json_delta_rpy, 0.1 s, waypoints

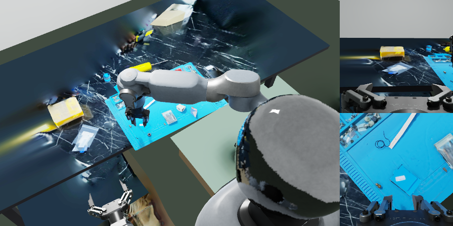R 602 -37 51, 7 -6 -100, -69 -72 0, 35. L 418 207 113, 95 -14 -28, -14 -99 2, 103. Camera -57 269 1128, 48 -33 -81, -56 -83 0

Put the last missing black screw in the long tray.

{"right": {"position": {"x": -19.2, "y": 25.2, "z": -15.0}, "rotation": {"roll": -4.4, "pitch": -5.0, "yaw": 44.4}, "grip": 0.15}}
